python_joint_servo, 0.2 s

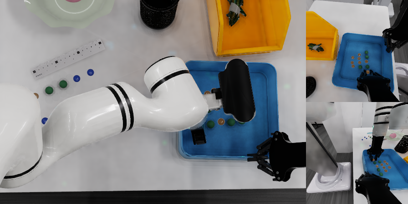R joints 5 109 -66 -68 -119 -102 67, 218 -216 51, 2 67 -74, 100 -3 1, 3. L joints -82 -127 139 39 108 56 -160, 288 -120 19, 2 -24 -97, -99 -10 0, 15. Camera 149 2 850, 22 -3 -98, -1 -100 3
right.servo_j([0.094, 1.896, -1.144, -1.188, -2.072, -1.783, 1.166])
right.gripper.move(0.003)
left.servo_j([-1.439, -2.225, 2.425, 0.673, 1.891, 0.984, -2.784])
left.gripper.move(0.015)

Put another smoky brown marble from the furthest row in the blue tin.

right.gripper.move(0.000)
left.servo_j([-1.448, -2.188, 2.428, 0.749, 1.899, 1.023, -2.859])
left.gripper.move(0.027)
